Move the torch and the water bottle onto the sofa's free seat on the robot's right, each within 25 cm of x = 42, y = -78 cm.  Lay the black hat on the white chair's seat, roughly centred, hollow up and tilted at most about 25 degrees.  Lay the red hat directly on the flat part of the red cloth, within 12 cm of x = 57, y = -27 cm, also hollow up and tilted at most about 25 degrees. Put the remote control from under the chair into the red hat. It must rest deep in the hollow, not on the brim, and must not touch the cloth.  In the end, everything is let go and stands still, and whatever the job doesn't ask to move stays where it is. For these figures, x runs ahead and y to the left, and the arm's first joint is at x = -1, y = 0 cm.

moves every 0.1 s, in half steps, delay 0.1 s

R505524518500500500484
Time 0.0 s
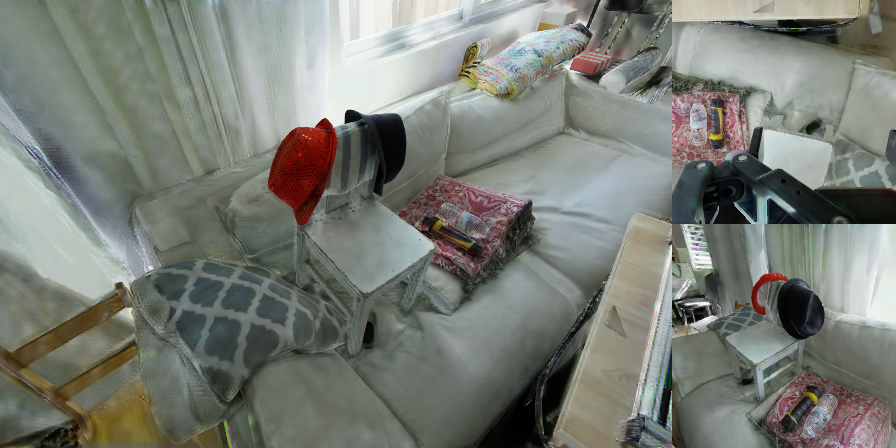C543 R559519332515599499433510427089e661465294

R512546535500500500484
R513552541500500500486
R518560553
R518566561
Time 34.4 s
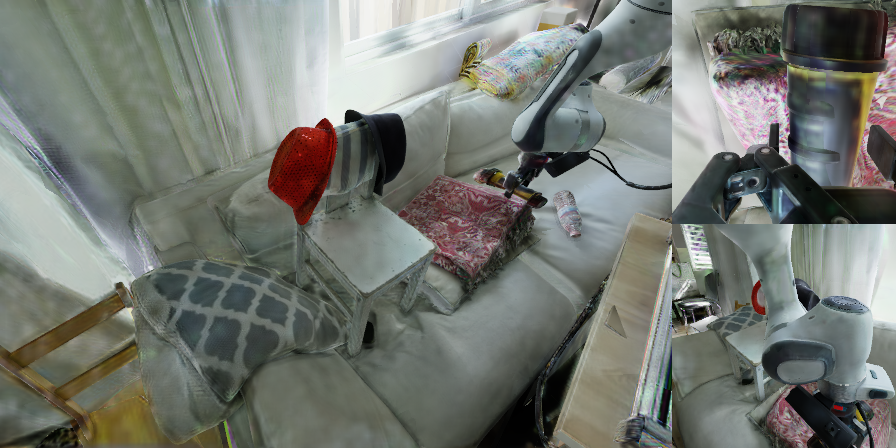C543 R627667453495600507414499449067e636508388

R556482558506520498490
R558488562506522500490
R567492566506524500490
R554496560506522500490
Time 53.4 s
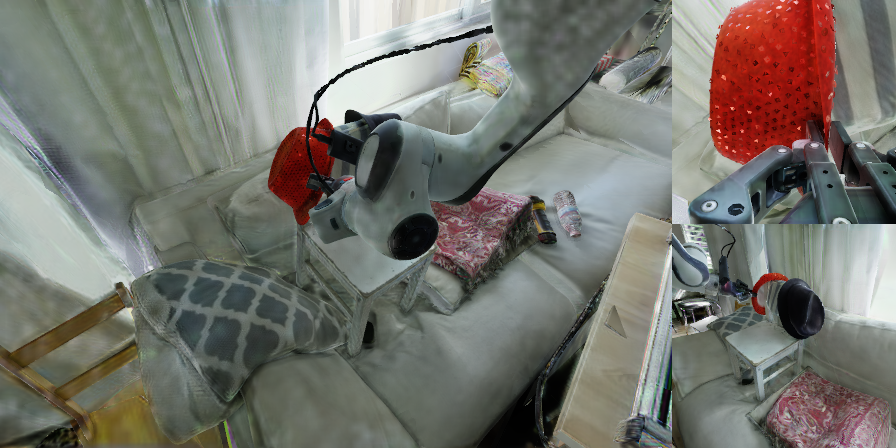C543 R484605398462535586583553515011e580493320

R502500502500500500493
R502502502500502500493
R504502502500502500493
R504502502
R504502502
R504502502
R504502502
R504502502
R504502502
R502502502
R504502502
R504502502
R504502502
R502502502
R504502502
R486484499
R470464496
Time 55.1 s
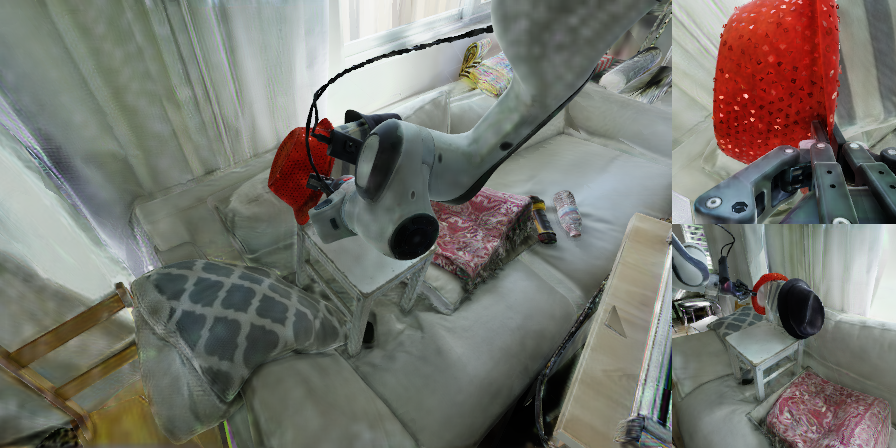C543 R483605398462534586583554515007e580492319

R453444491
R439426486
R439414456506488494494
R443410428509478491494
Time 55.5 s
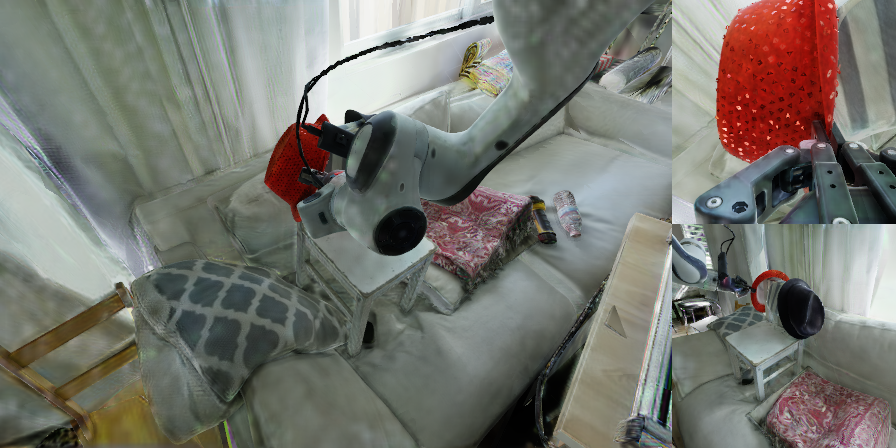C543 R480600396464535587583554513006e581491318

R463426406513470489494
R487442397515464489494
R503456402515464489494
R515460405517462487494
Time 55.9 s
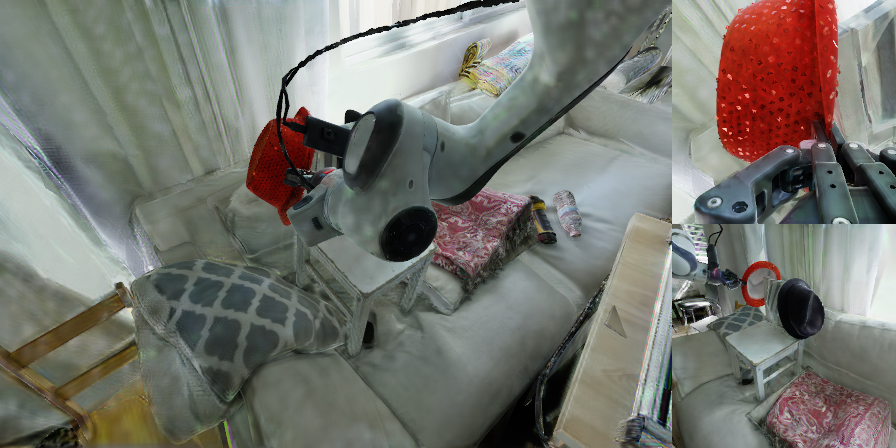C543 R476593384456533583584549525006e585487315

R522460406517462489494
R520458412517462489494
R534462417517466485494
R549466424519470481494
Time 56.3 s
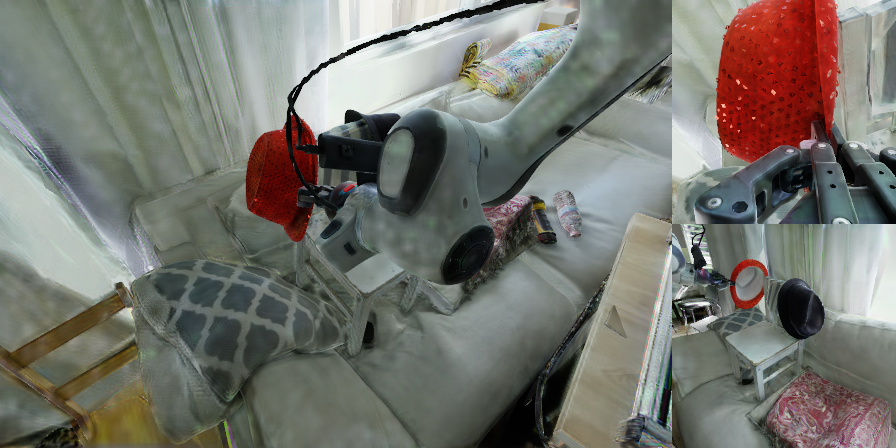C543 R480592372446532578582541541006e591481311

R555470430518472477494
R566474445518478475494
R573478459516484471494
R578480470516488469494
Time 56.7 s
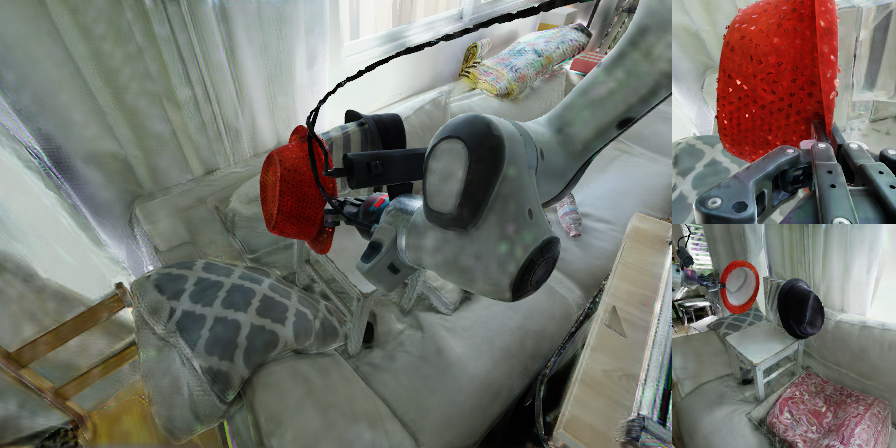C543 R491593363443535574582527550006e598475310

R581484484514494469494
R584486492514500467494
R580488496514502469494
R578490503512504469494
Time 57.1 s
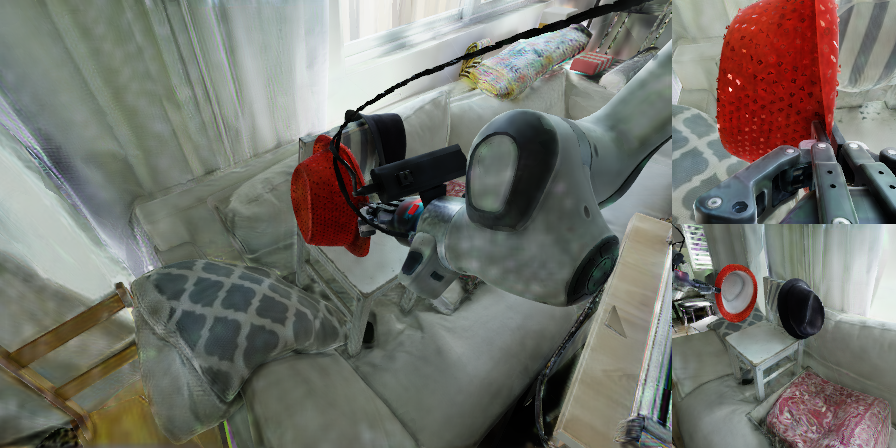C543 R505595362450541576585510551006e604471311

R575492507512506469494
R571492511510508469494
R569494515510508469494
R568494519510510469494
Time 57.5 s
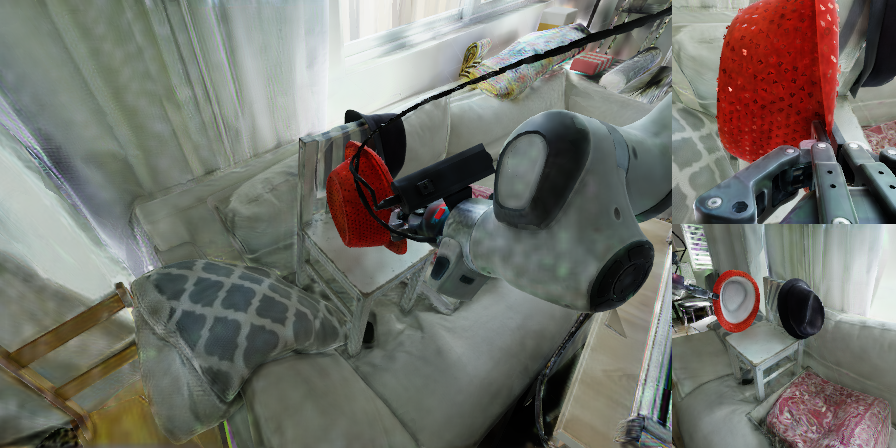C543 R520598364462545581589493545006e608469311

R562494520510508471494
R560498524512508471494
R560502528512508469494
R558504530512506469494
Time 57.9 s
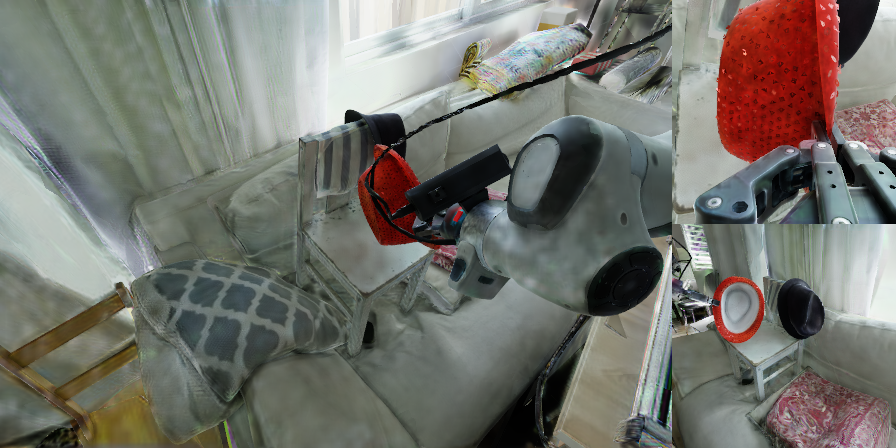C543 R534602367477547585590477537006e609468311

R555510534512506469494
R551516539512504469494
R547522541514504469494e467516510
R543530547514502467494e455524511
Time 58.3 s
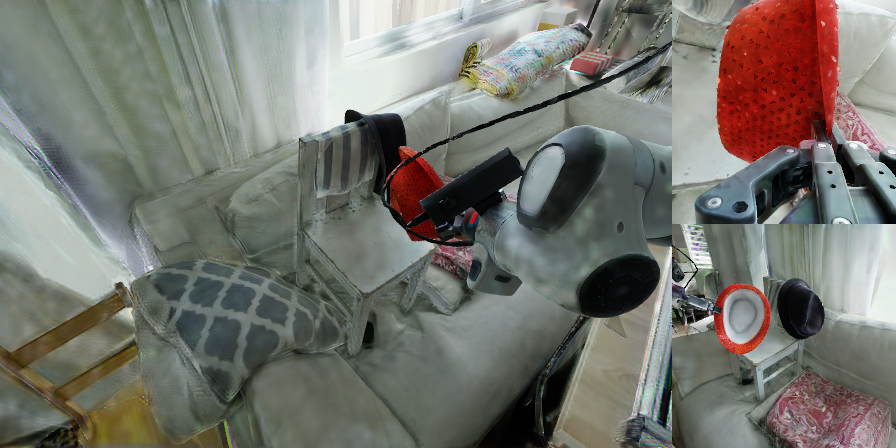C543 R547605372489545589587461531006e608469312

R540536551514500467494
R538540553514498465494
R532544554514496467494
R526548556516492467494
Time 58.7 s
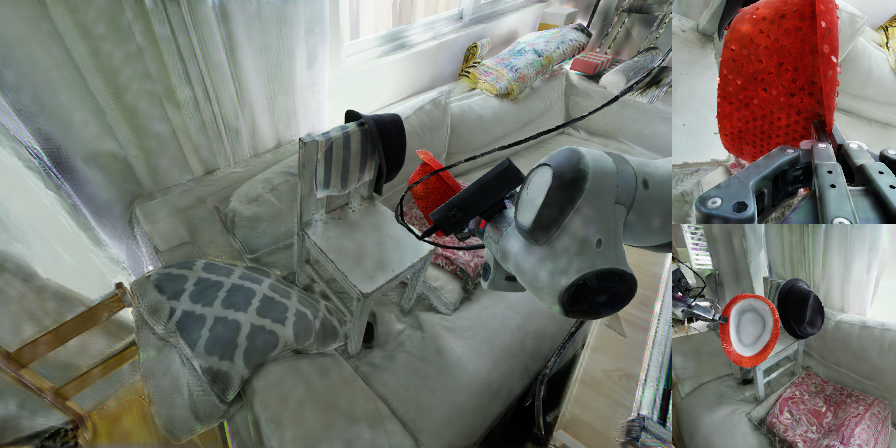C543 R559611380499540592579445525006e601473313

R520550561516490467494
R511556569516486467494
R501560574516484467494
R495562577516482467494
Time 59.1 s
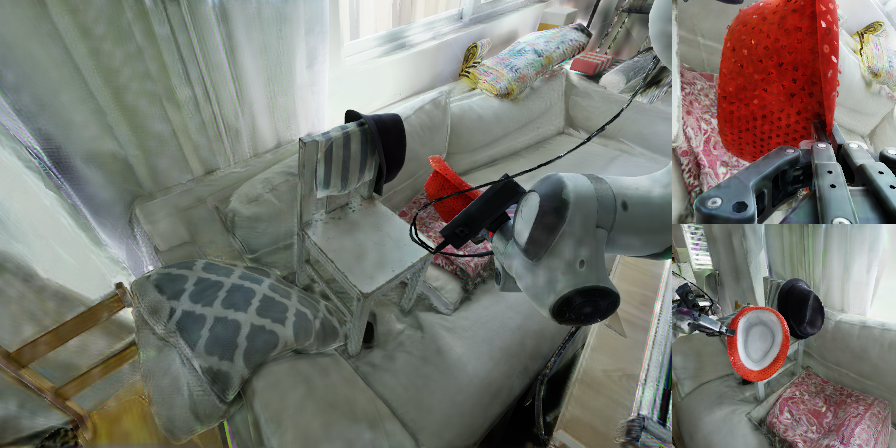C543 R569618387505533594569430521006e592480312

R489568579514480467494
R485572579514478467494
R483572579514478469494
R479576580514476469494
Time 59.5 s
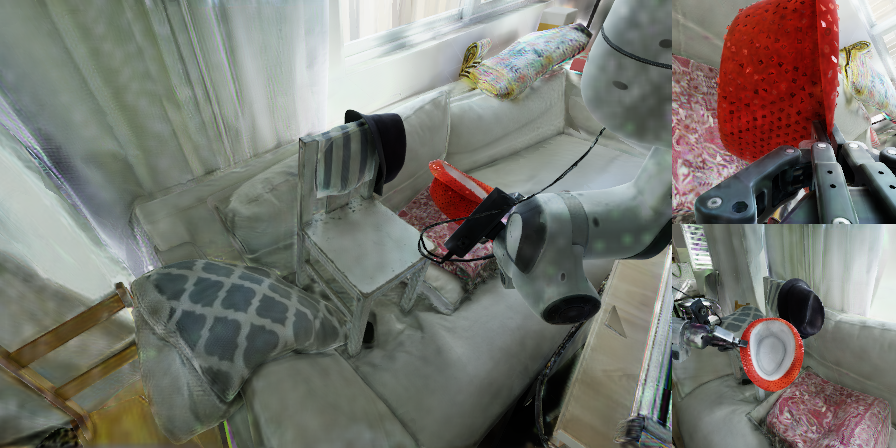C543 R575626397505525597555419519006e581491313

R477580580514474469494
R475582578512474469494e436618535
R477586578512474469494e443622538
R477592578510474469494
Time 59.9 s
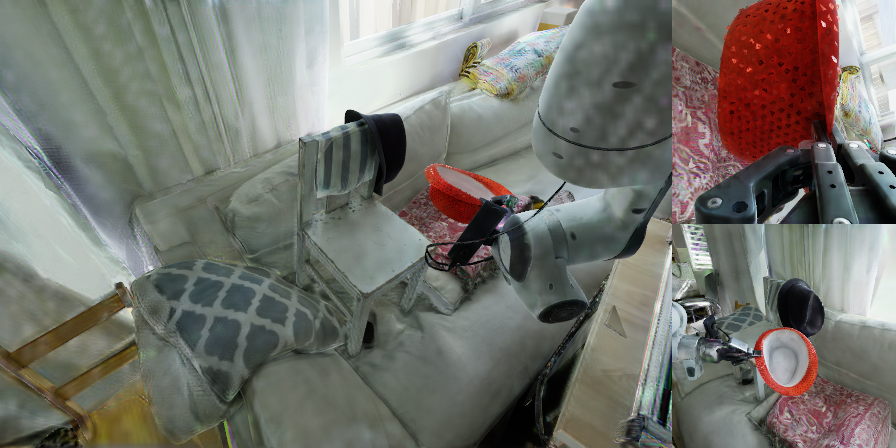C543 R578634407500517598541410516006e572506315

R479594578510474469494
R474576558506480477494
R476580556506480477494
R474584556506478477494
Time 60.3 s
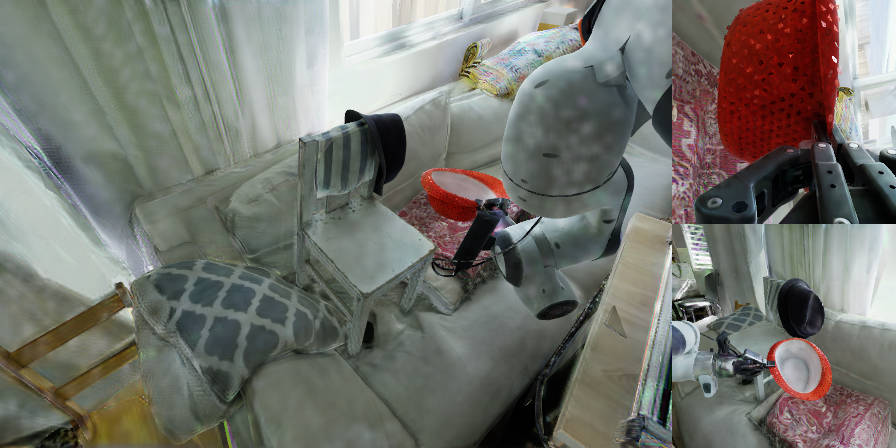C543 R581642416494512599527405513006e566521318

R476594564506478474494
R478584554505480480494
R482592555505482480494
R482598555505482480494
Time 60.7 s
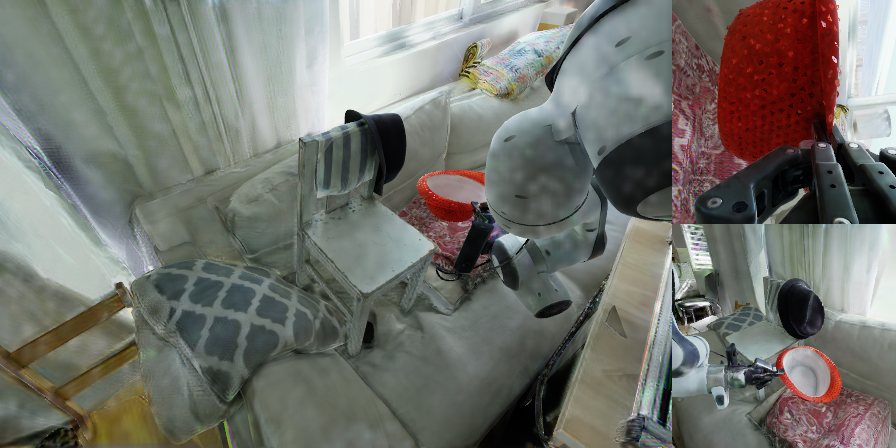C543 R582650424488508599516402510006e564534321

R482606557504480478494
R481594547503484482494
R481594541501486484494
R478590534501486486494e516574559
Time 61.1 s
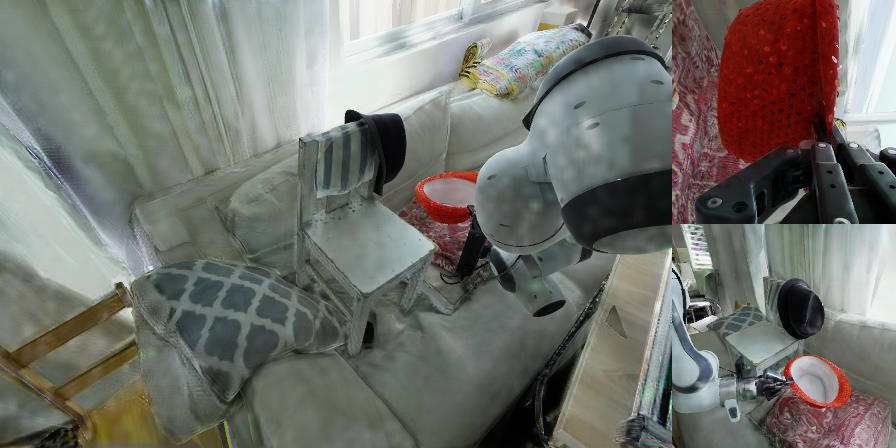C543 R583659430483505598507400507006e564547324

R474586530499488488494e518562563
R478580526497490490494
R481566517498492494494
R479560512496494496494
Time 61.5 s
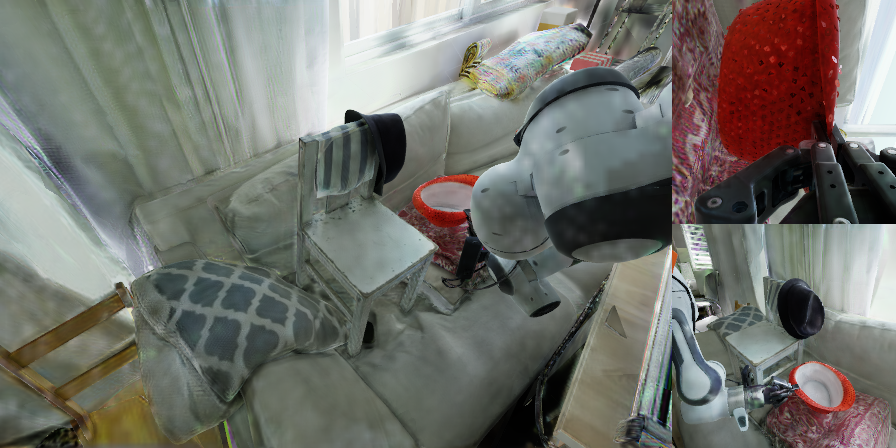C543 R583667435480504598502400505006e565555329

R476558506496494496494e516522553
R474558502496494496494e518518557
R478556504496494496494
R480554507496496496494
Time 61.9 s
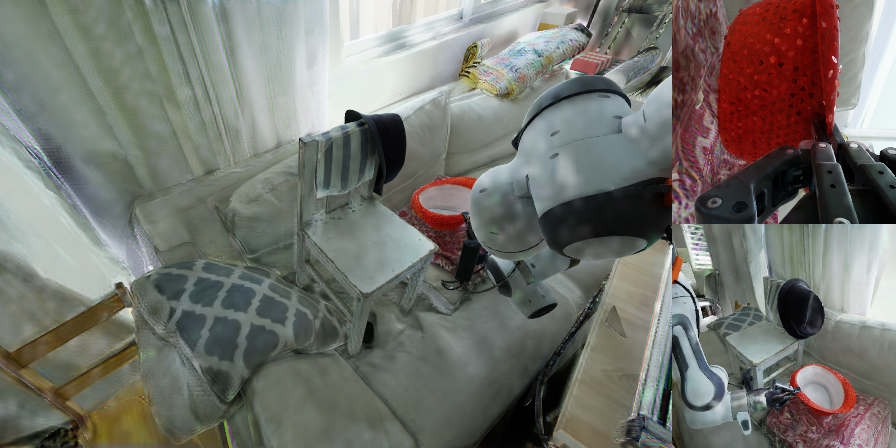C543 R583670436479504598501400504006e566558332

R480552507496496496494
R478550504496494498494e520516551
R478544500496494498494e517512547
R480540499494496498494
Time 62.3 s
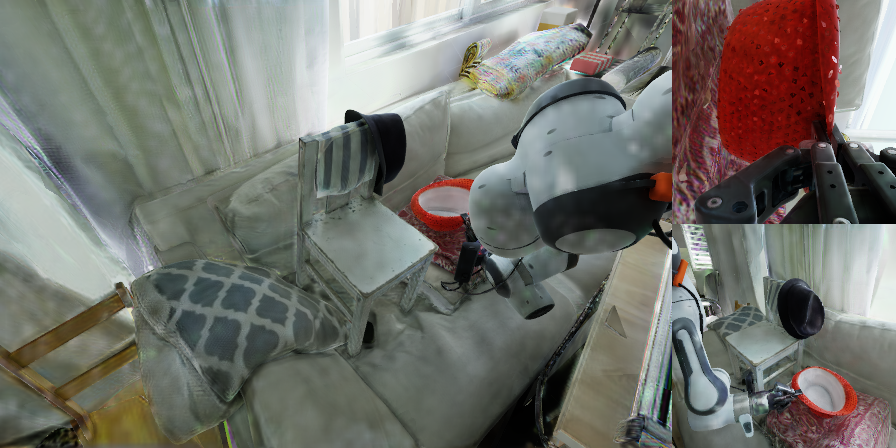C543 R583673437479503598500400504006e568560335

R482534501494498498494
R478530500496496498494
R476528496496496498494
R478530496496496498494
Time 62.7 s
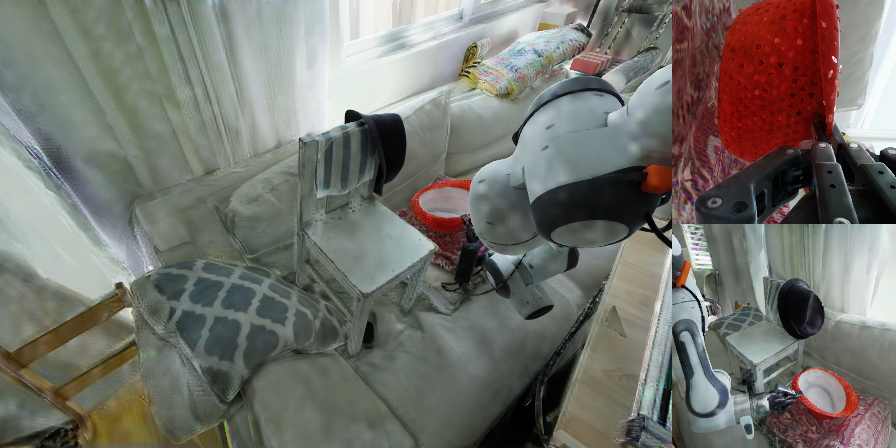C543 R583674437479504598500400504006e568560338

R484526497
R492518503
R498510502
R500504500
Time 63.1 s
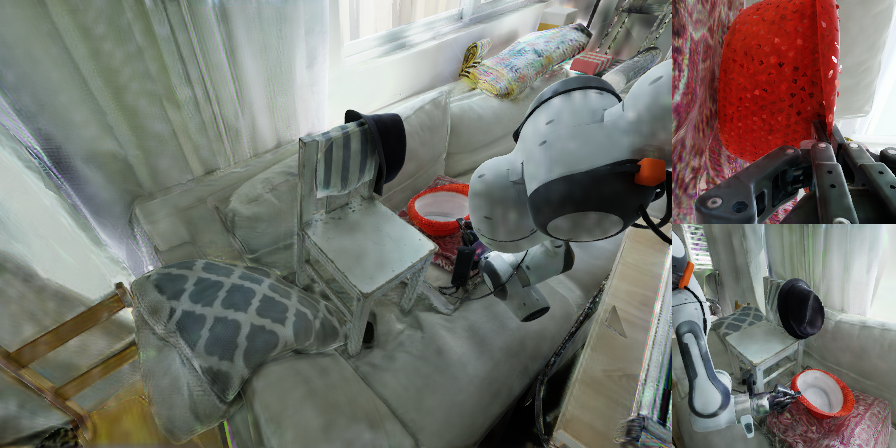C543 R581677437478506597499400506006e569560340

hold
R498500496
hold
hold
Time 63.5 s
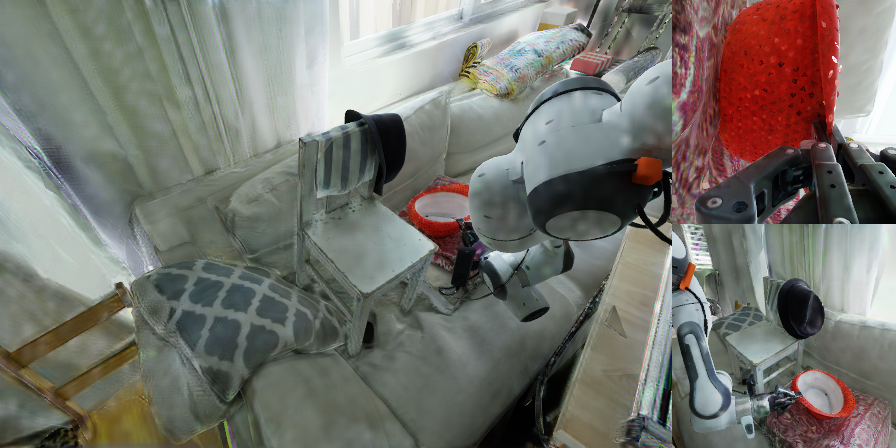C543 R581678437478506597499400506006e570561341

hold
hold
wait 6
R502498502
R504498502
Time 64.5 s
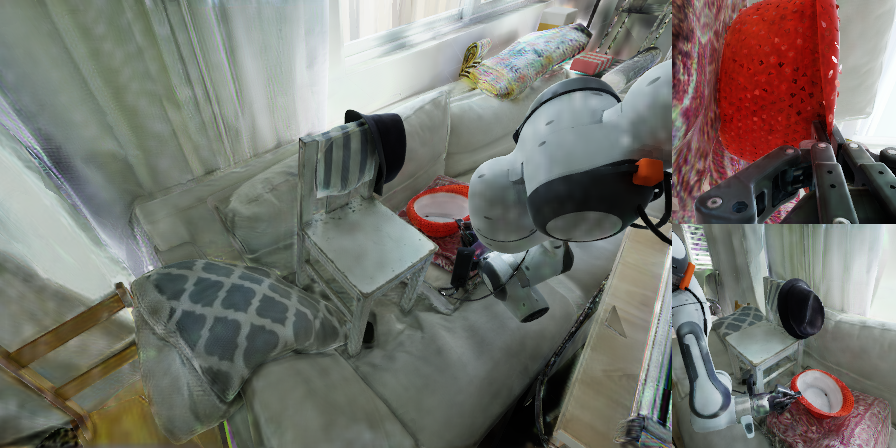C543 R580678437477506597499400506006e570561341

R504498502
hold
hold
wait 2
R502498498498500500536
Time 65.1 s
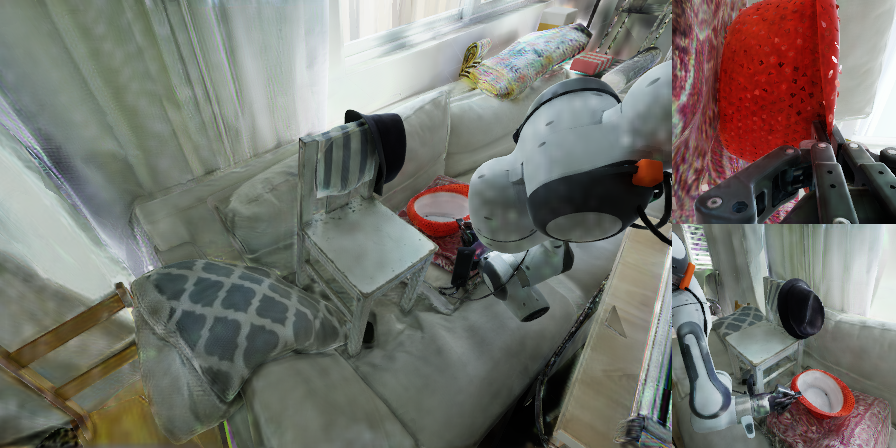C543 R580678437477505597499400505006e570561341

R502498498498500502536
R502498498498500502535
R502500496498500502526e505488520
R502490476498502504516e501476516
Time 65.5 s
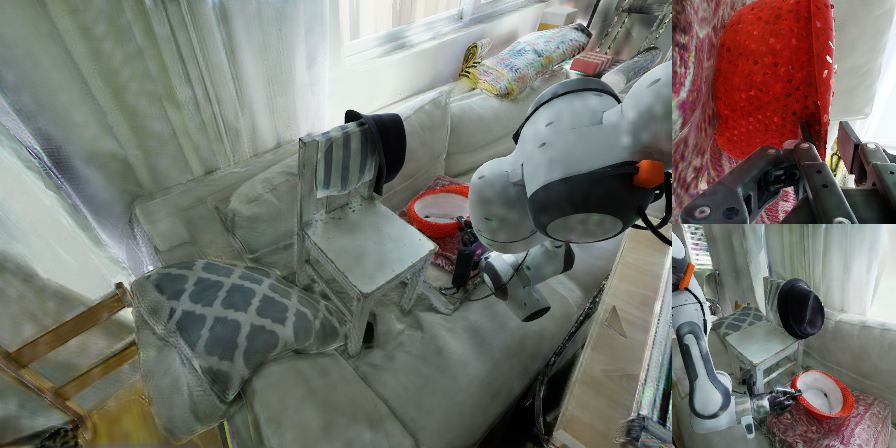C543 R581678437477505597498400505030e569561340

R505480456497502508507
R500460438493506517500
R493438430492508525500
R481408431490512535500
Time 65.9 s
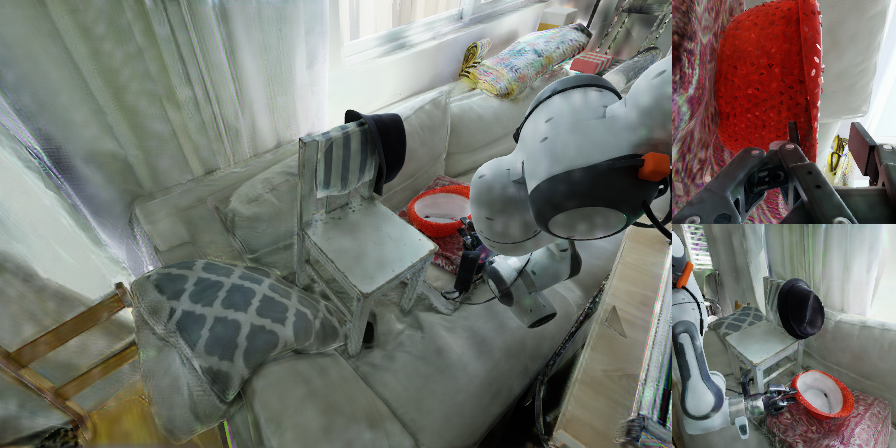C543 R581676431476505597502400506042e569557339

R473384434489516543500
R468370440487518549500
R464364446488518551500
R465362456488520553500
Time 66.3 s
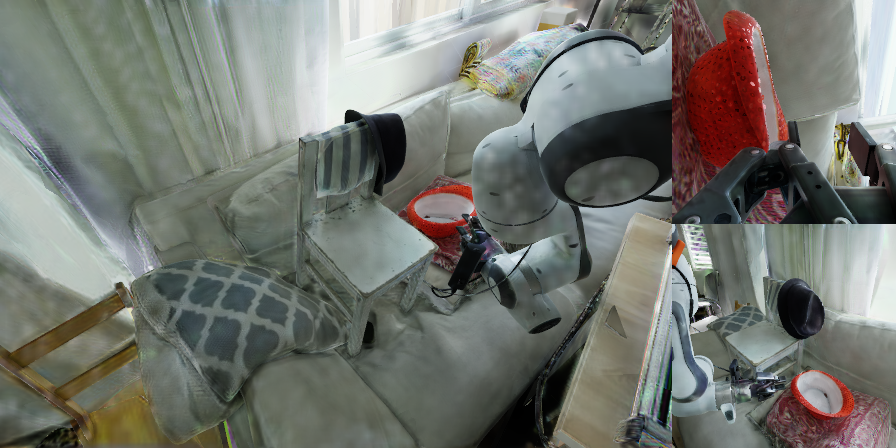C543 R576663422480505598522403510042e566543337

R465366462488520553500
R462370467488520553500
R458376469486520553500
R450384471488522553500
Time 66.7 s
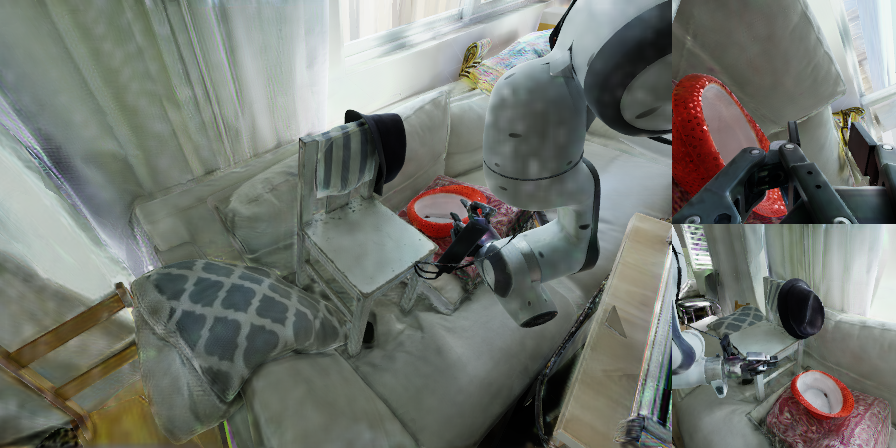C543 R568645417485505599547412511042e568523335

R444392476488522553500
R434404481488524553500
R425414485490526553500
R419434494491526549500
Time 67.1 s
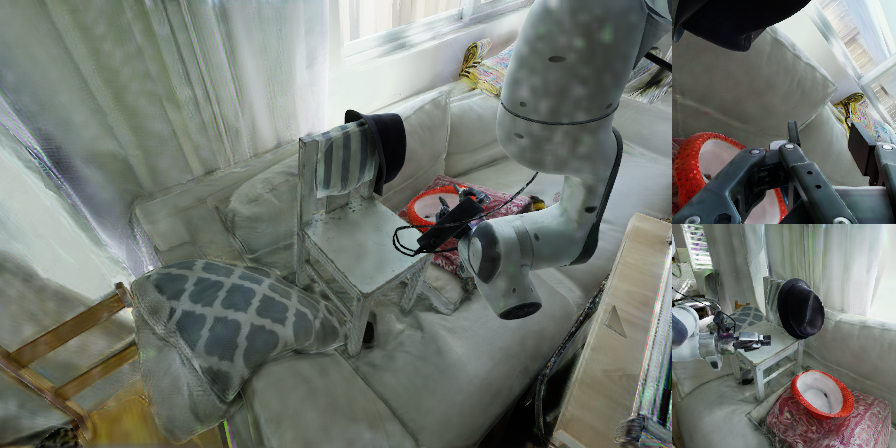C543 R558629413492504600568428509042e573507333

R414454502495526544500
R418472508497526538500
R416486510499526538500
R414494508501526538500
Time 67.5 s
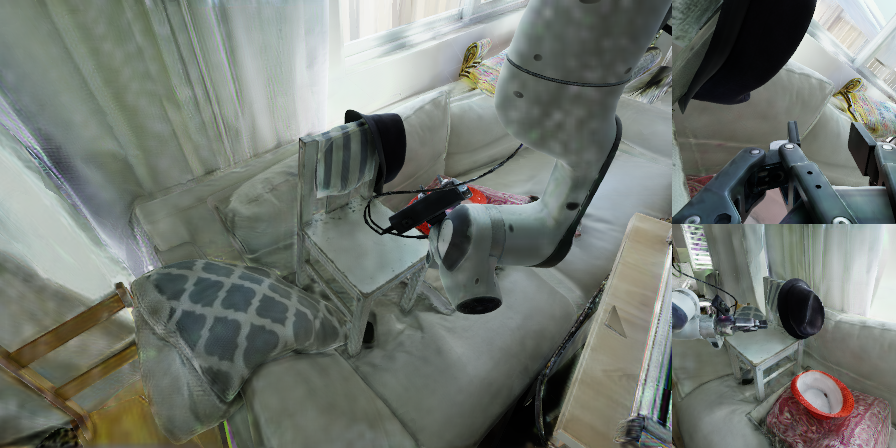C543 R545620411501504600582443502042e576502331

R420500510502524534500
R418508504506526536500
R416512498509528537500
R432516497508526532500
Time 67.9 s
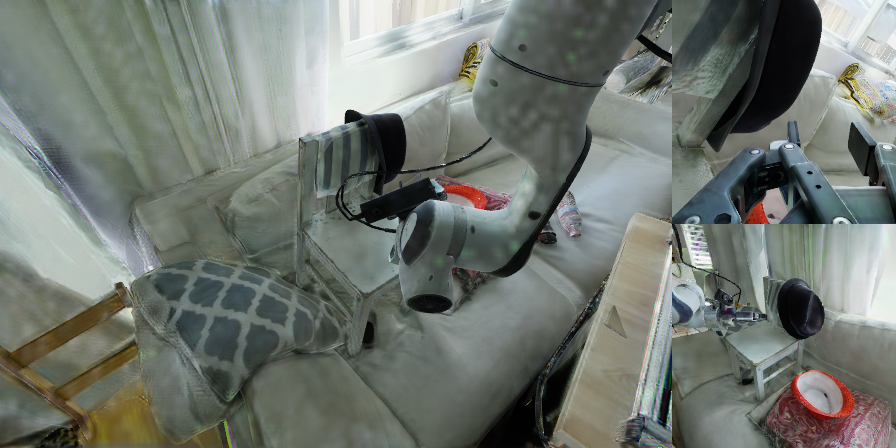C543 R533617410509504599590458493042e574505331

R431522489510526535500
R431526485513526537500
R445522488512522531500
R448524506514524531500
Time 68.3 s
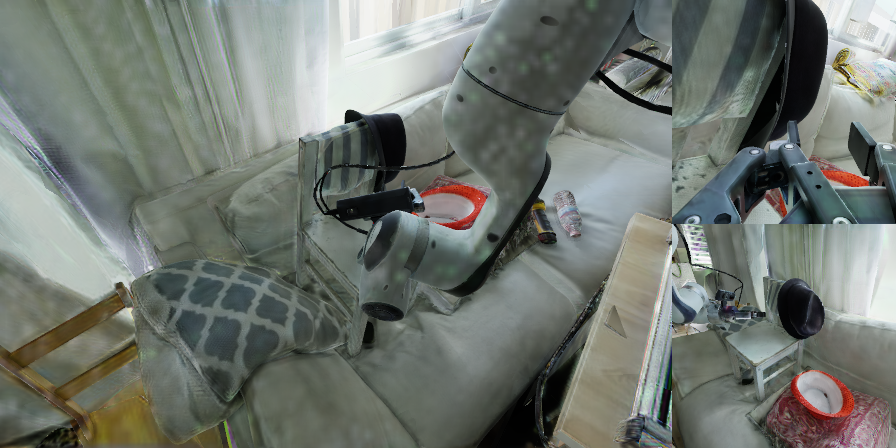C543 R523619408519502598595473483042e570513330

R457524521514524531500
R466522528512522529500
R480518535508518522500
R495514536505514514500
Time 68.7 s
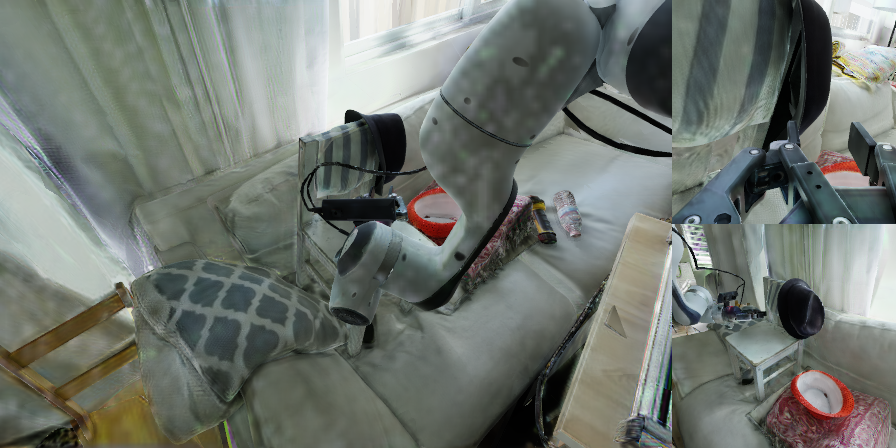C543 R517621408525500597596486475042e567522330

R503508538503512510500
R507506538503510508500
R506504534501510508500
R504504532501508508500
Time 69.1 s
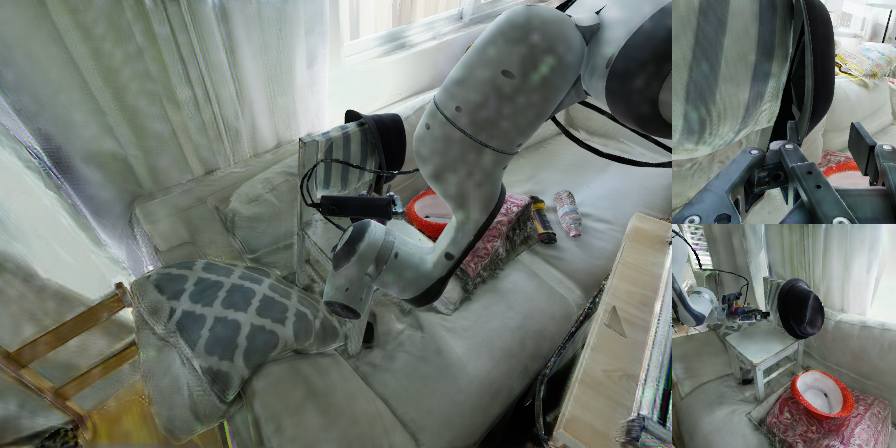C543 R517622412528499596595489472042e566525331

R504504532501506508500
R502506530501506508500
R500506526500506506500
R498508522498504506500
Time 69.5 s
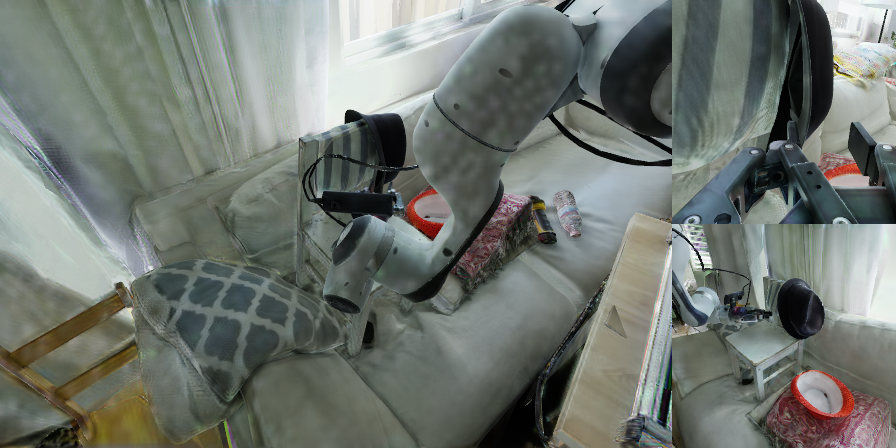C543 R518622414529498596595490471042e567526332

R497508518498504506500
R497508516498504506500
R495508516498504506500
R495508516498504506500
R497508514
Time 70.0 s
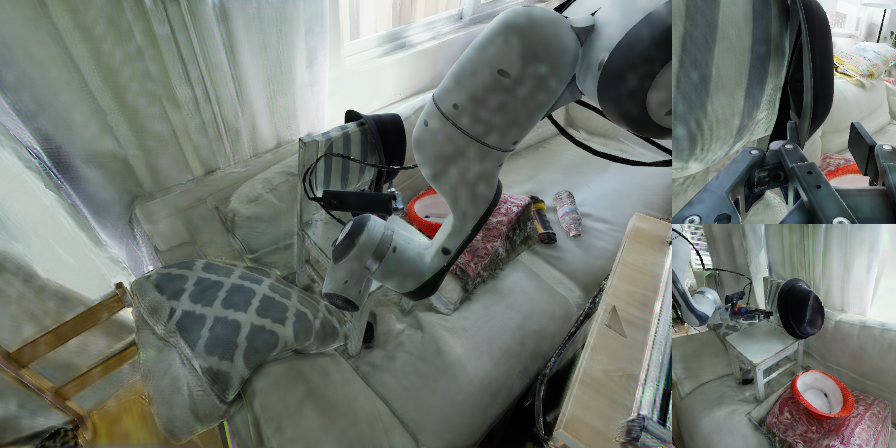C543 R518622415530498595595491470042e567526333

R499508510
R498508504
R498506498
R500502494
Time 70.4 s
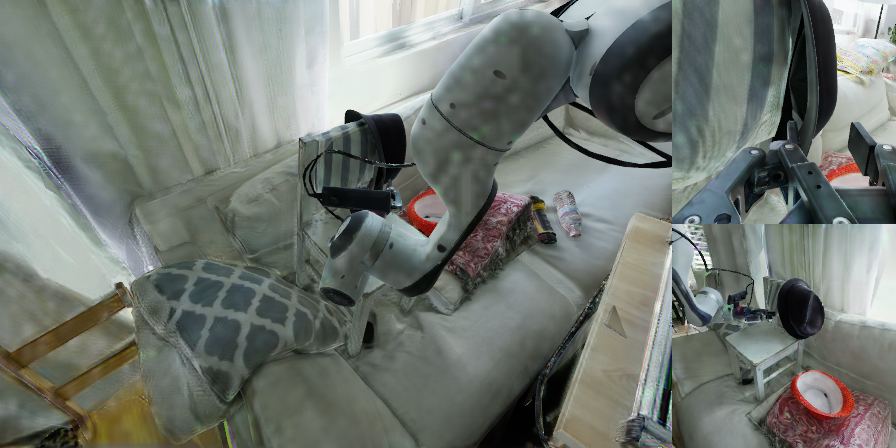C543 R518623418531499595595493469042e567527334

R500500494
R502498496
hold
R504498500
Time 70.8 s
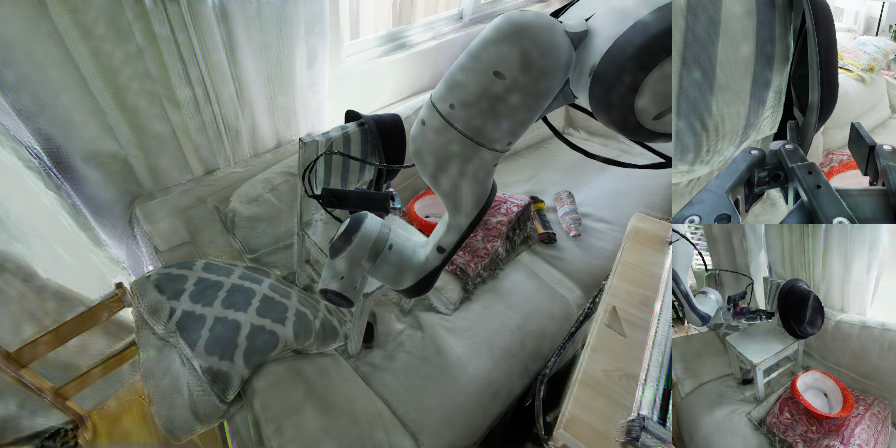C543 R517623417531500595595493469042e567528334

R504498500
R502496500
R502496500
R502496500
R502496500
R502496500
R502496500
R502496500
R502496500
hold
R507496520
R512496535
R512498535
R511500537
R506502536
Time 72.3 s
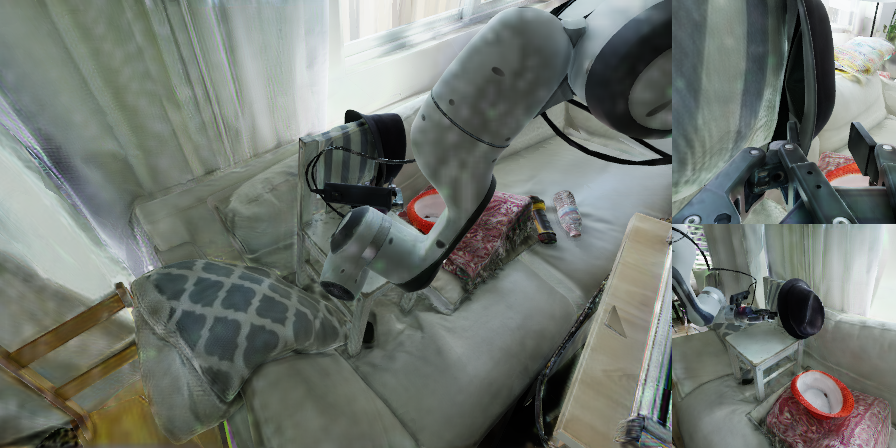C543 R520623421533499594594493467042e567528336

R502500534
R498500526498494498500
R496500524498494498500
R494500523498492498500
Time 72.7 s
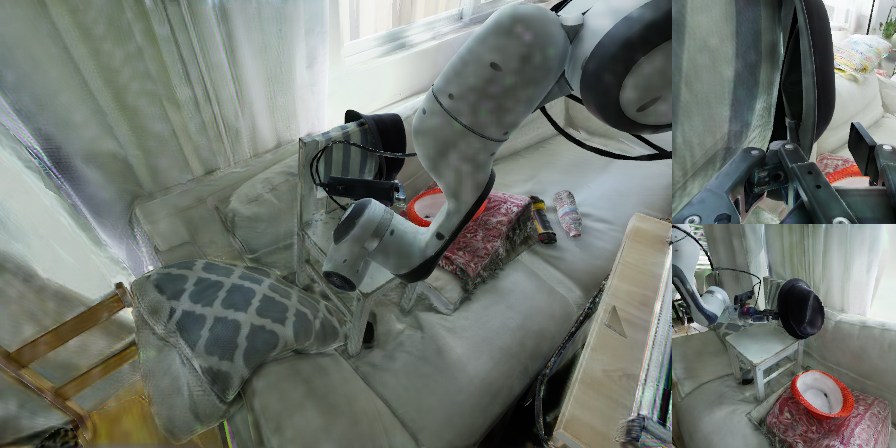C543 R522623425535500594594494465042e568527338

R494500523500492496500
R494498524500492496500
R494500524500492496500
R491500521500492496500
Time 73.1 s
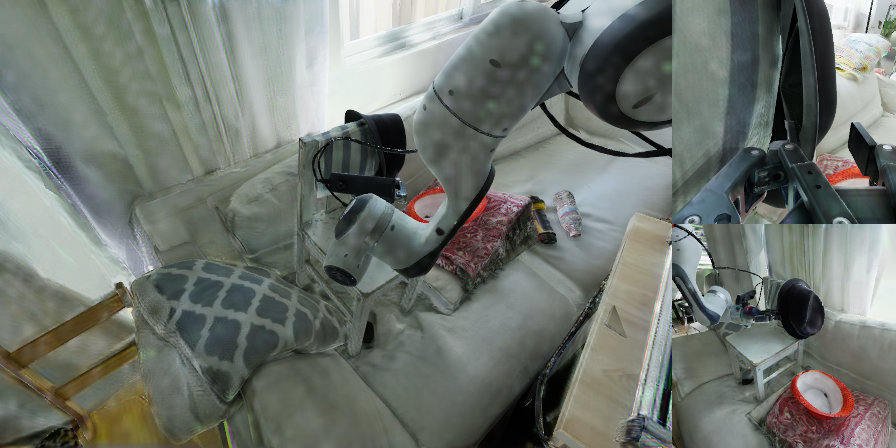C543 R523623427536501593593494465042e568527339

R489500515500492496500
R487500511500492496500
R486500507500490496500
R484500507500490496500
